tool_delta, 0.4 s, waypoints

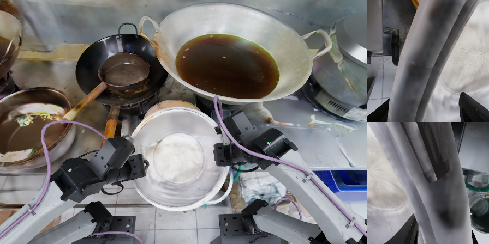R 135 632 297, -25 91 32, 96 19 20, 16. L -128 654 269, 34 82 47, 91 -41 6, 54. Camera 856, 2 83 56, 100 -3 0

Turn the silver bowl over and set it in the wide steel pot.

R500500500500500500484 L501504500498501501500
